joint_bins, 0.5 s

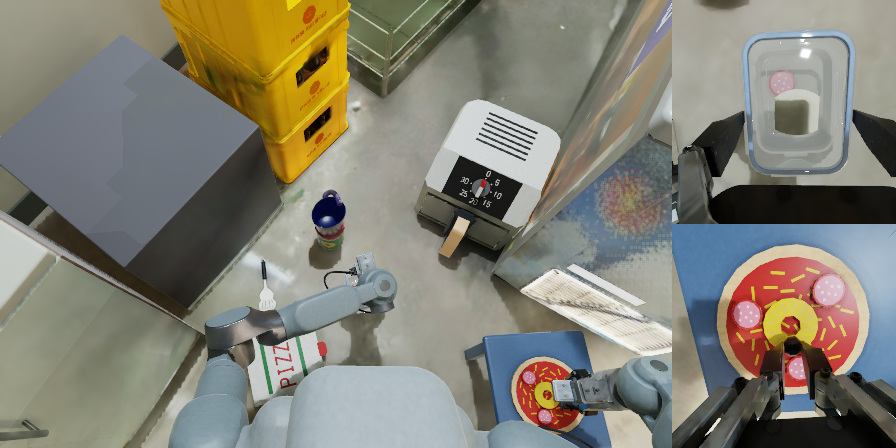R joints -2 -30 -73 121 -4 5 -50, 117 -478 299, -1 9 -100, 100 6 -1, 16. L joints 27 -81 47 -73 -112 6 -74, 408 -34 79, 22 6 -97, 28 -96 0, 91. Camera 74 31 1449, 37 2 -93, 2 -100 -1

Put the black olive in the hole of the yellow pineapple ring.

128 131 124 130 126 123 132 32 128 128 130 130 128 126 130 128
